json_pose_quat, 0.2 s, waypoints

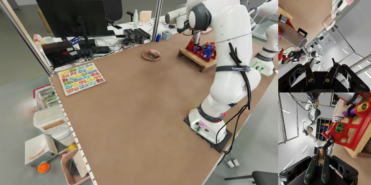R 264 -187 237, -14 99 -3, 18 -1 -98, 20. L 590 -63 380, -11 -99 -2, 75 -9 65, 70. Camera 4 1086 669, 47 -45 -76, -62 -78 7
{"right": {"position": [0.264, -0.187, 0.237], "rotation": [0.696, -0.709, -0.114, -0.014], "gripper": 0.020}, "left": {"position": [0.590, -0.063, 0.380], "rotation": [0.620, 0.663, 0.264, -0.326], "gripper": 0.070}}

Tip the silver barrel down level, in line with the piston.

{"right": {"rotation": [0.696, -0.709, -0.114, -0.013], "gripper": 0.000}, "left": {"position": [0.594, -0.063, 0.355], "rotation": [0.666, 0.686, 0.166, -0.242]}}
